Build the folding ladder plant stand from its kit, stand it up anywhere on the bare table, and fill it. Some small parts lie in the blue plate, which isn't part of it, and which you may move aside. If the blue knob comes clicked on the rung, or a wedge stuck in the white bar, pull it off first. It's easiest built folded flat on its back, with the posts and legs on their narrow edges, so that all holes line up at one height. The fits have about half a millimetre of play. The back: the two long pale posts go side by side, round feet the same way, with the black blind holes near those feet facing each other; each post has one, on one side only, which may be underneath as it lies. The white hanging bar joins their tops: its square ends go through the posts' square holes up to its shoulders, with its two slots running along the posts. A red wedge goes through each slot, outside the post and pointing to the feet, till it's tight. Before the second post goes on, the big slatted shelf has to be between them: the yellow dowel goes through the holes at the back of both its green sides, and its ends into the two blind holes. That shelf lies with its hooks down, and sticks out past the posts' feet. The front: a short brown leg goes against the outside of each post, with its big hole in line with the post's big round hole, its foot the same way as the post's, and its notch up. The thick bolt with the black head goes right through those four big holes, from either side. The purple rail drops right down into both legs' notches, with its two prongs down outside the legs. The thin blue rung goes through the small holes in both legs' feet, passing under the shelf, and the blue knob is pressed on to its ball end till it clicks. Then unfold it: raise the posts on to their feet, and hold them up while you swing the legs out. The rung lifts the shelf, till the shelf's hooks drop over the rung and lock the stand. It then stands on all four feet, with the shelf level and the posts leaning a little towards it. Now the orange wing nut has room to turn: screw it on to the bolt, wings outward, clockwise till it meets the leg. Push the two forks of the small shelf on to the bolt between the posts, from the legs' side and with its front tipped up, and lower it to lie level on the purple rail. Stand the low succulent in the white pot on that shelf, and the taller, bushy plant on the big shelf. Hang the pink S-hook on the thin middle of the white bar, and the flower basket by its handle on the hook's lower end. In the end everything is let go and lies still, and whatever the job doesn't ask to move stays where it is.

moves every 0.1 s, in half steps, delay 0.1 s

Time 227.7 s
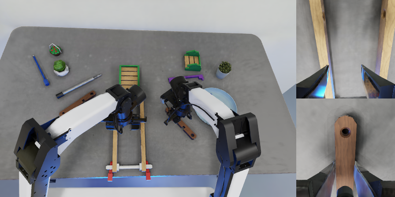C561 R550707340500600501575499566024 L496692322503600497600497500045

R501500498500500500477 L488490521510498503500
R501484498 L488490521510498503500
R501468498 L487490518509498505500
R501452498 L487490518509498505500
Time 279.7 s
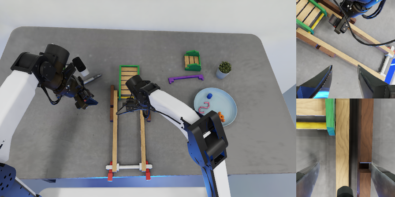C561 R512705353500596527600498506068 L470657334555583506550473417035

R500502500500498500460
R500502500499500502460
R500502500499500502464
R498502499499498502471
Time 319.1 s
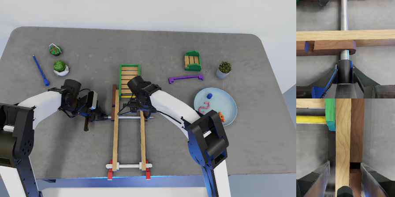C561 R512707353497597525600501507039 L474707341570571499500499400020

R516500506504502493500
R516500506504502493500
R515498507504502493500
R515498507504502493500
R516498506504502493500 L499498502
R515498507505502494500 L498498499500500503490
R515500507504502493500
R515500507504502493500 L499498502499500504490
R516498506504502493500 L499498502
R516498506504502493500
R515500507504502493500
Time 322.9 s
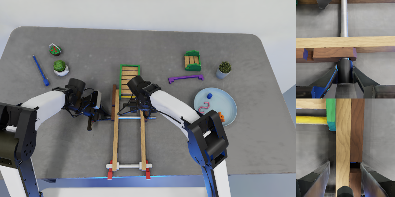C561 R512707353497597525600501507039 L477706341569573499500499400020

R515498507504502493500 L511496499
R515498507504502493500 L508496499
R516500506504502493500 L508496499
R516500506505502494500 L508496499
R515498507505502494500 L508496499
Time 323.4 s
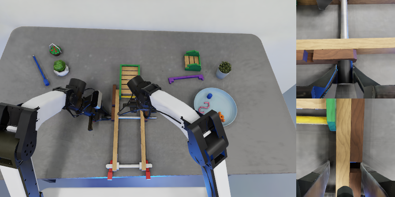C561 R512707353497597525600501507039 L477706341568573499500499400020

R515498507504502493500 L508496499
R515500507504502493500 L508496499
R515500507504502493500 L507496498
R515498507504502493500 L507496498
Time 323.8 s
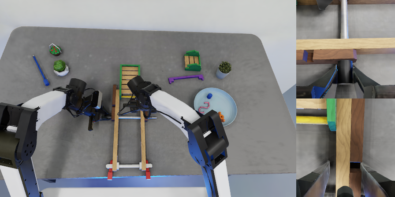C561 R512707353498597525600501507039 L477706341568573499500499400020

R513498506504502493500 L506496499
R513498506505502494500 L506496499
R513500506504502495500 L506496499
R512500507504502495500 L506496499
R512498507504502495500 L506496499
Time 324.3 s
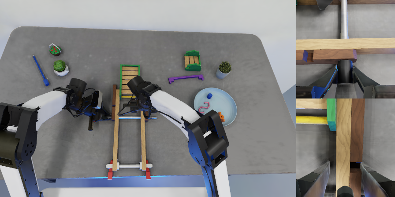C561 R512707353498597525600500507039 L478706341568573499500499400020

R513498506502500494500 L506496499
R513498506504500495500 L506496499
R513500506504502495500 L506496499
R512500507504502495500 L504496498
R512500507502502494500 L504496498
R512498507502502494500 L504496498
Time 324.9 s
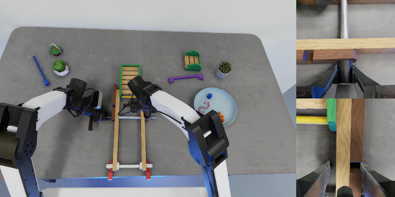C561 R512707353498597525600501507039 L478706341568573499500499400020

R512498507504502495521 L504496498501502496530
R510498506504502495521 L503496500501502496530
R516480503504502493513 L497498500500500497525
R523462498505502491500 L492502504500498500506
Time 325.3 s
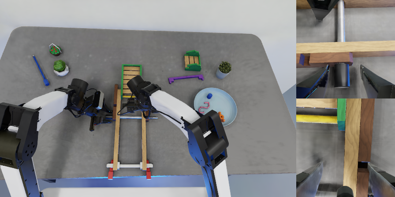C561 R511707352496597524600502508059 L480706340570571497498499400046

R524446494505502491500 L491502505
R524436496508504491500 L489502504
R532442506511504491489 L489502504
R541450513516504490489 L489502504
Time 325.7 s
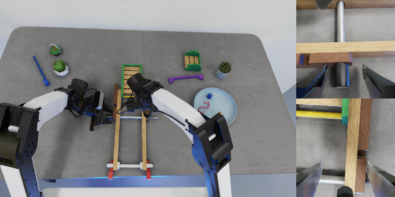C561 R511699350495597524600503508058 L480706340571571497497499400049

R564470538529502490493 L489504504
R581486560539500491500 L489502504
R568490559535502493500 L490504502
R565486562538502492500 L490504502
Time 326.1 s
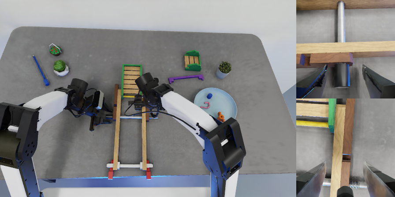C561 R518696353494593535599503510050 L480705340571570498497499400049

R568484562540500492500 L490504502
R566484558536502491500 L490504502
R570480563538502492500 L490504502
R572482563542502493500 L490504502
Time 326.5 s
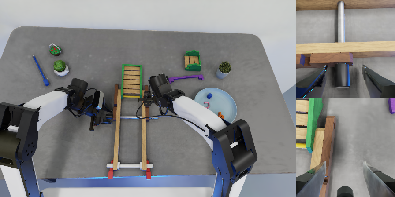C561 R526696362491586551599502513050 L480705340571570498497499400049

R566482555536502494500 L490504502
R566482558538502495500 L492504501
R566482558538502495500 L494504501
R564486554535504495500 L496504499
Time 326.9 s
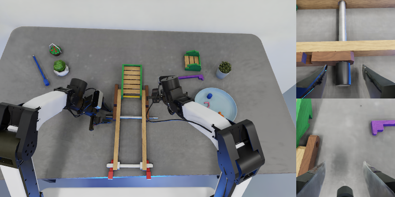C561 R535696370489574566599501516050 L479705341571570498498499400049

R558490546531504494500 L496504499
R549500538525504495500 L494504501
R548504533521506494500 L496504499
R544500529521506494500 L496504499
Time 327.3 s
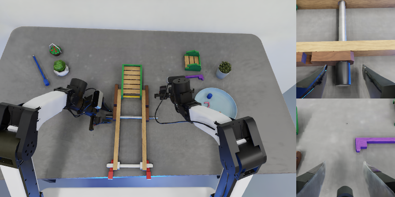C561 R542696377487562577598499518050 L479705341571570498498499400049

R540500523518506494500 L496504499
R536498517511508493500 L496504499
R532498514508510494500 L496504499
R532500514508510494500 L494504501
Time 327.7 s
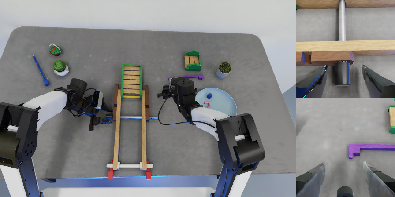C561 R544697380485556581598498519050 L479706341571570498498499400049

R537502515509508495500 L494502501
R538504514509508495500 L497502500
R535504514509508495500
R529500509507510495500
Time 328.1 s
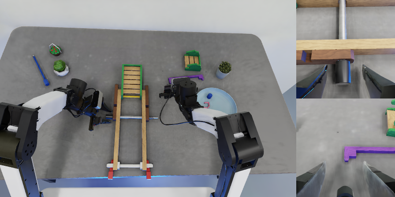C561 R546698382485553584598498519050 L479706341571571498498499400049

R526498506504510495500
R526498506502510494500
R526498503502510494500
R526498503502510494500
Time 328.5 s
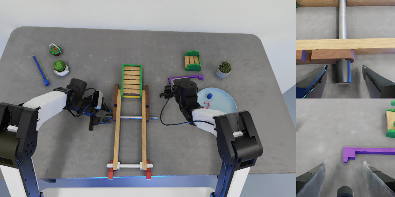C561 R547698382484552584598498520050 L479706341570571498499499400049

R526496503502510494500
R526498503502510494500
R527498505502510494500
R527498505502510494500
R526498503502510494500
R526498503502510494500
R526498503501510493500
R526498503501510493500
R526498503501512493500
R525498505502512494500
R525498505502510494500
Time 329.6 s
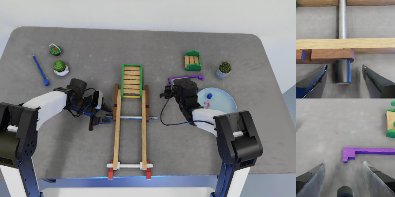C561 R547698382484552584598498520050 L479706341570571498499499400049

R526496503502510494500
R527496505502512494500
R530508517501514493500
R532518530501514493500
R533526535499516492500
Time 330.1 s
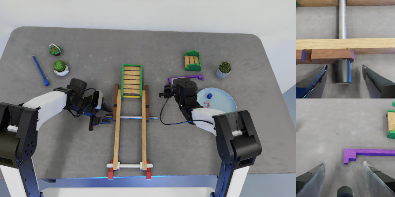C561 R546699383484552584598498520050 L479706341570571498499499400049

R533526538502516491500
R530520533502514491500
R530516530501514493500
R528508526502514494500
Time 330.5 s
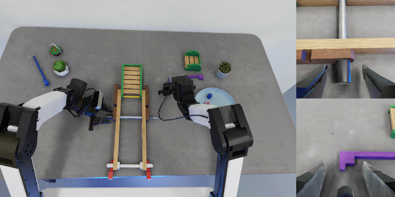C561 R546704389486552584598497518050 L479706341570571498499499400049

R529510522501512493500
R530508514501512493494
R530502507501512493494
R529500503501512493500
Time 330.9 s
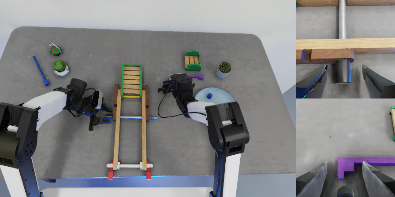C561 R546705392486552584598497518046 L479706341570571498499499400049

R529500503501512493500
R529500503501512493500
R529500503501512493500
R529500503501512493460
R524500502501510496460
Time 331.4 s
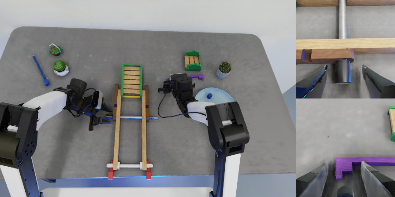C561 R547706392489552585599496516037 L479706341570571498499499400049

R517500501500506497470
R507500501501502498479
R506500499501502498479
R506500499501502498479
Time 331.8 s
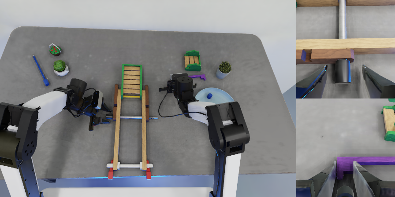C561 R549706393491552585599495514022 L479706341570571498499499400049

R506484499
R506468499
R506452499
R506442502
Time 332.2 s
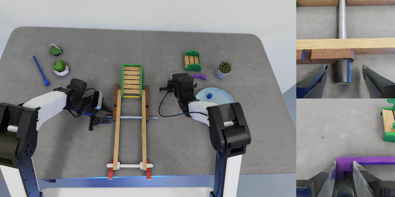C561 R549702392491552585599495514022 L479706341570571498499499400049

R506460502
R504480501
R504494501
R504492501
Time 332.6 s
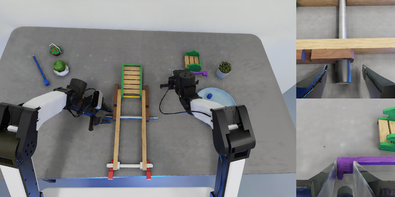C561 R549698392491552585599495514022 L479706341570571498499499400049

R503492503
R503492503
R503490503
R503490503
R503490503
R503490503
R503490503
R503492503
R502494501
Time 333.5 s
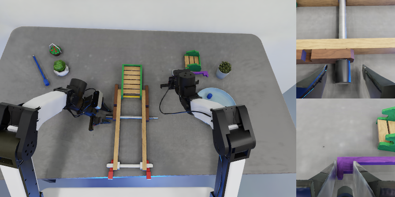C561 R550697393492552585599494513022 L479706341570571498499499400049

hold
hold
R494492485503494500490 L487486500
R487486468507486498490 L474470499
R477478450511476496490 L465460502
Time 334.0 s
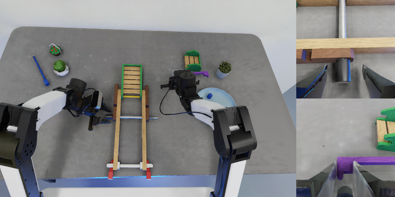C561 R550697391491552585599493514022 L477705341570571498499499400049

R466472438515468497490 L464458499
R470476452513472497490 L475470495
R469474453514472499490 L497470495492498494483
R469474443515470497490 L514468496486494488483
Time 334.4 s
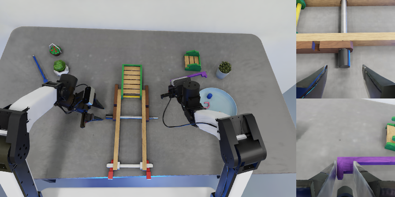C561 R546693380479546586595490529022 L472699341569572499499499400046

R470476446514472496490 L517468496486492488489
R468472445514470496490 L526468493480490486500
R466472438515468497490 L536464494476488482500
R468476445513472497490 L536468494476488482500
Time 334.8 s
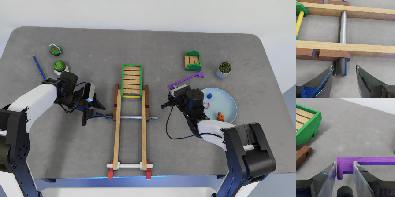C561 R541689369466540585589484543022 L475694340574567496504490401032

R468474445514470496490 L536470494474488481500
R469472437515468497490 L539468494473486483500
R471476442513470497490 L535468495476488482500
R469476440513470497490 L537466497476488482500
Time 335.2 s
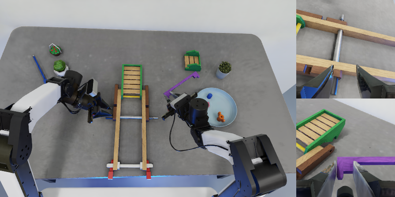C561 R537685358452535581580478557022 L482689339580559491509473404032

R467476433514468496490 L538462501475486479500
R469478440513472497490 L537466500479488482500
R469478440513470497490 L535464498479488482500
R470476433514468496490 L537464497476486482500
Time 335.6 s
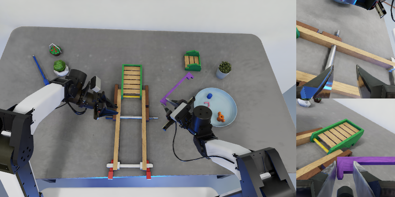C561 R532681347440530574569472567022 L488684338586550490514458410032

R470480439513470497490 L534466497477488484500
R472482437511470496490 L535466498479488482500
R471480432511468496490 L538464498476488482500
R472480437511470496490 L534466500479490482500
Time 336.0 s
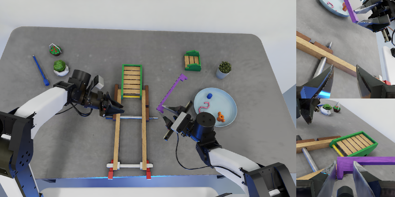C561 R528676337429525565555464575022 L495679337591540490516444419032

R471484434511470496490 L537462500477488481500
R472484430509470495490 L540460499473486480500
R478488445507476498490 L533464501480488483500
R484494460504482498490 L531462503480488483500
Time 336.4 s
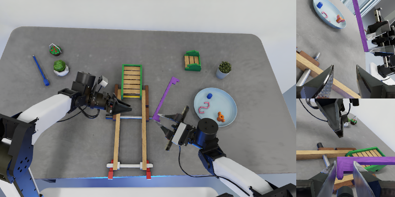C561 R524672325419522554541456580022 L502673336595530492516430430032

R487498468503486497490 L533464501479488482500
R489496473501486498490 L533464501483488483500
R493500481500492500490 L526466503486490486500
R496504489 L522470505488490490500
